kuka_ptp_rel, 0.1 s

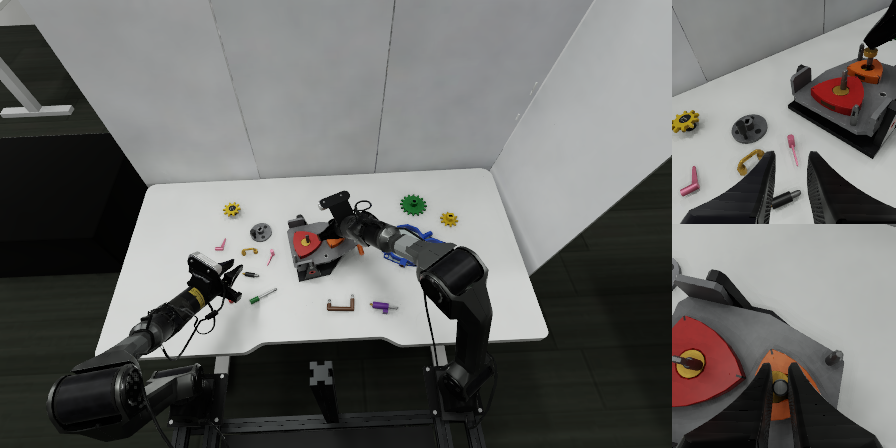R joints 38 111 -72 -17 18 22, 412 -31 121, 56 32 -76, 47 -88 -3, 9. L joints 9 66 -10 60 -40 -28, 272 223 157, 79 -44 -44, -53 -84 -12, 20. Camera -154 -43 970, 56 1 -83, -2 -100 -2

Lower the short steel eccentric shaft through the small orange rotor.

R: PTP_REL {A1 -0.03, A2 0.26, A3 0.09, A4 -0.19, A5 -0.27, A6 0.20}
R: GRIP(0.0)
L: GRIP(20.4)
